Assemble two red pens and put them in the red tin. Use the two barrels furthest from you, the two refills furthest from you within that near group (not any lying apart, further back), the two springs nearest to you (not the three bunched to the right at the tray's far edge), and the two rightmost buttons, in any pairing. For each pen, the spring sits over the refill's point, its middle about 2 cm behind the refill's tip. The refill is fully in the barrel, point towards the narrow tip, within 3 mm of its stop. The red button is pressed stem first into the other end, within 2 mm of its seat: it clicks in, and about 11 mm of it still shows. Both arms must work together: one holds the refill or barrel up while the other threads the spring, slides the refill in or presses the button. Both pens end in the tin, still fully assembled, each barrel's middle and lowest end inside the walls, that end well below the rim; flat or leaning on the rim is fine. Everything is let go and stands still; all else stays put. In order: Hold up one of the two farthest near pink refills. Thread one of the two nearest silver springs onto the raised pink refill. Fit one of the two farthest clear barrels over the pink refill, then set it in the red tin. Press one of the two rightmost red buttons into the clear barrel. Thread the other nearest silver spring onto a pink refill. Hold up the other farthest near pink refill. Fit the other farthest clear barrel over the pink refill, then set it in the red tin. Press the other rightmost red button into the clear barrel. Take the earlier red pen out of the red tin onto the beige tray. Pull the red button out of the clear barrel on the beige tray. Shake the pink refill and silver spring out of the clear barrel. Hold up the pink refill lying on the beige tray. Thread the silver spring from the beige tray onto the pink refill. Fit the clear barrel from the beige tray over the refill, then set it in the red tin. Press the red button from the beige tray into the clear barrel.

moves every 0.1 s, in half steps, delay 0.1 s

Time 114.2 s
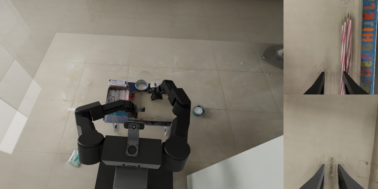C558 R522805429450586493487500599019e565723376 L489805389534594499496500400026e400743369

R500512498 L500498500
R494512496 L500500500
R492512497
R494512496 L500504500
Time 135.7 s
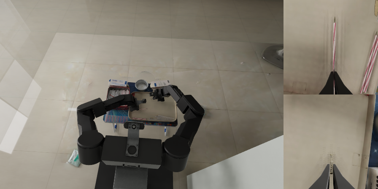C558 R524799427448583519487470595005e588730361 L491799403532595504516499401001e403740372

R480460467539490511500 L498476528504494496500
R480464465541490511500 L500474524504496496500
R475464462541490511500 L498476524504496498500
R477468459539490511500 L498476524504494496500
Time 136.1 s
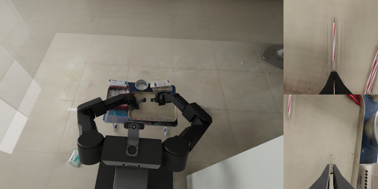C558 R524797421444573539486446583005e598734351 L491798404532594504517499401001e404740372

R478470475525492508500 L499480520504496498500
R477474479518494507500 L497490510
R474466494525494508500 L496496506
R479476481518494507500 L496498504
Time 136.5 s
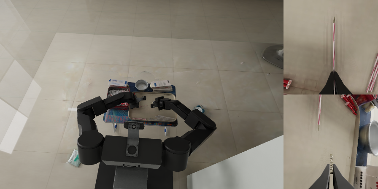C558 R522796416441564548486433573005e603737344 L491796406533594506517500402001e404739373

R481484487510496503500 L496498502
R478478495506496504500
R474476504506498504500
R472478502506498504500
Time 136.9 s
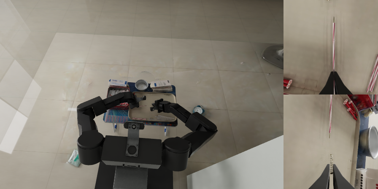C558 R521797413441563550486431571005e604739341 L491796406534594506518500402001e404739373

R468480498504496506500
R470478500504496506500
R472476506506496506500
R474474506506496506500
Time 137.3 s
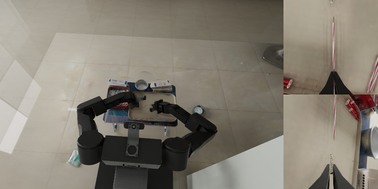C558 R521798411441564550486431571005e604740341 L491796406534594506518500402001e404739373

R474474508506496506500
R474472508504496506500
R476474508504496504500
R477472510506496506500
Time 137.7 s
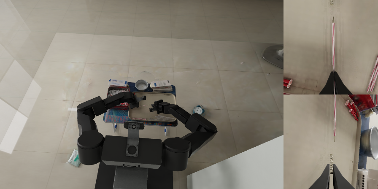C558 R520798411441563550486431571005e603740341 L491796406534594506518500402001e404739373

R479476509504496504500
R487482509
R492488507
R499488508
